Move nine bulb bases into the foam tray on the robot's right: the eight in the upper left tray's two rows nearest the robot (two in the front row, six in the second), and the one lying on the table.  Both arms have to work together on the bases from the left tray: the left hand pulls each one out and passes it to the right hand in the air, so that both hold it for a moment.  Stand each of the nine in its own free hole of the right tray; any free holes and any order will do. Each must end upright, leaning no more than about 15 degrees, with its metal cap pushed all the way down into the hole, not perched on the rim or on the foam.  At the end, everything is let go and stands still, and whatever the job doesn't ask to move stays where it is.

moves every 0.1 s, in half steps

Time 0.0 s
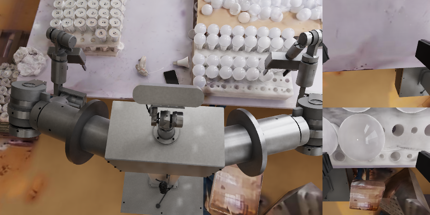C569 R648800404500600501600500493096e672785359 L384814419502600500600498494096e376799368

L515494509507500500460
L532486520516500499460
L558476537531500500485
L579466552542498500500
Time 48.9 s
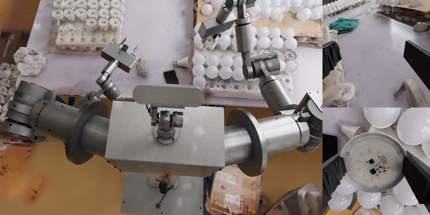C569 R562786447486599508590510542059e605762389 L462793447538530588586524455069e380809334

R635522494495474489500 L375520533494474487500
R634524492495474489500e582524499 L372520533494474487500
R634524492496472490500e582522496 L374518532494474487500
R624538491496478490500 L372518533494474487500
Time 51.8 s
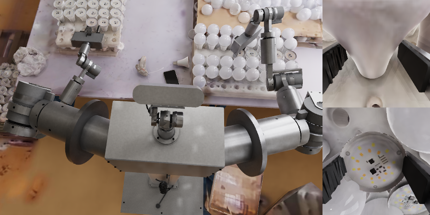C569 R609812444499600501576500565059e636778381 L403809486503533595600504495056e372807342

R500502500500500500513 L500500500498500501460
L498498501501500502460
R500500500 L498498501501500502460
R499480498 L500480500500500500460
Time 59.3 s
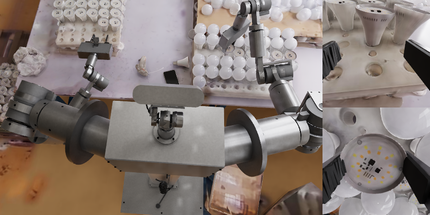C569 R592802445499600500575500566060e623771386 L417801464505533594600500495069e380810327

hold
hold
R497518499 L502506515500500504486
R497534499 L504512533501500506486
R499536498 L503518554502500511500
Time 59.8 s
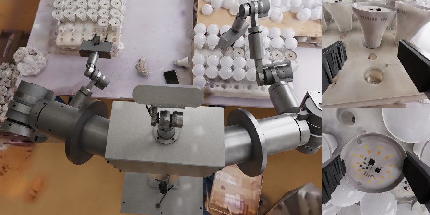C569 R591806445499600501575500566060e623773385 L418804469503533594600504495056e381810331

R500534500 L504524571501500516500
R500528500 L504520566500500512500
R502524499 L504516559
R502516499 L504514547
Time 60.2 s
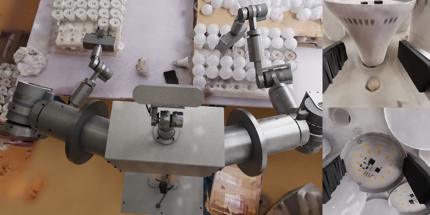C569 R591812445499600501575500566060e623776383 L419808482501533594599511495056e383808342

R499510498 L503510538
R499504498e490506495 L501504521
Re490504495 L499500506
hold
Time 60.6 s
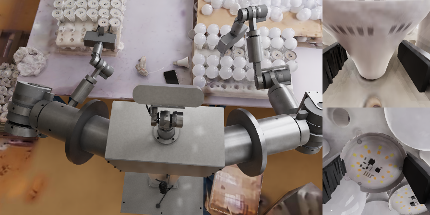C569 R592812445499600501575500566060e622776382 L419809486501533595599511495056e384808345

hold
hold
R500502500500500500514 L501500502501500502460
R500502500500500500513 L501500502501500502460
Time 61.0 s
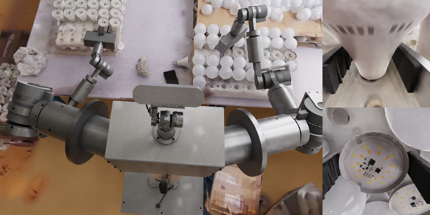C569 R591812445499600501575500566071e622776382 L419809486501532595599511495042e384808345

L500500500500500500460
R500498500 L500498500500500500460
R497480499 L503480501500500500460
R497462499 L506460501
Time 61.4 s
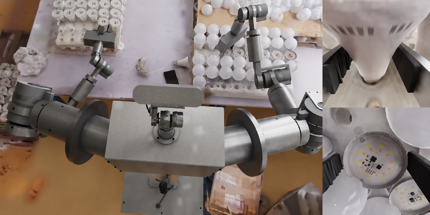C569 R591810445499600500575500566073e621775383 L419806486501533595599511495042e384808345

R484432501 L510452482
R470406497 L516452464
R435420494505524511500 L528468424
R404446489509546522500 L537482390
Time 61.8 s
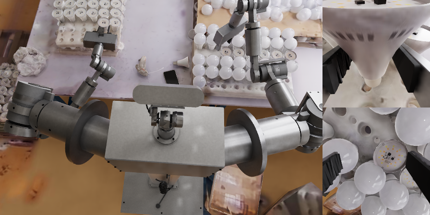C569 R581793443494600503583504555073e613769386 L423797474500532595599511496042e386808341

R387458481509548522500e408504470 L576492403500514504490
R379462479508548521500e400504464 L613492427502528511490
R375464477508548524500 L624492449503532512490
R375464477508546524500 L631492465505532511490
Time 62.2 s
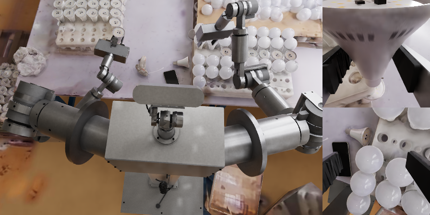C569 R555785440480597515597517520073e594769378 L447795459517531594595518476042e389809334

R374464479507546522500 L636492469506532513490
R373464482508546521500 L635492468504532514490
R380468490508524516500 L634490469505532511490
R386470495506502510500 L635490470505532511490e524488546
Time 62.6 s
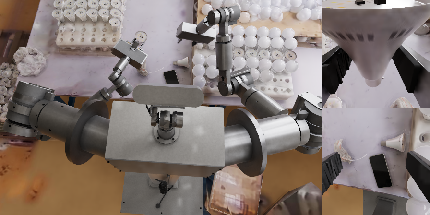C569 R532778437473593526596529497073e578767370 L474794453535530589586527457042e394808338

R419478499503500505500 L632492470504532514490e527486551
R449486501502500503500e491482508 L633488471506532513490
R475494501e508494514 L629488472505530511490
R498500501 L621490472505530511490
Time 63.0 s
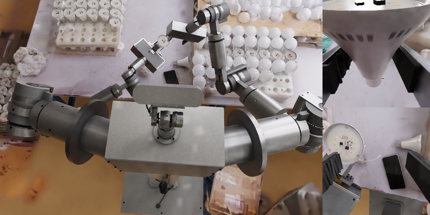C569 R519775438470591528595532498072e574763370 L503793447552532579570536439043e402804349

L589492480505522508490
L558494487503514505490
L529496494502508503490
L507496500
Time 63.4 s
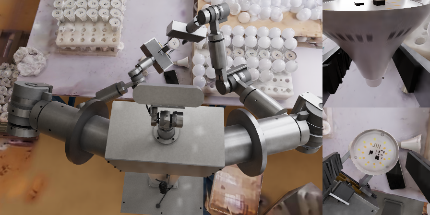C569 R519775438470591528595532498072e574763370 L517791443560533573561541432043e407801355

hold
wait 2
R495514503500500500506
R491530508498498501506
R489536509
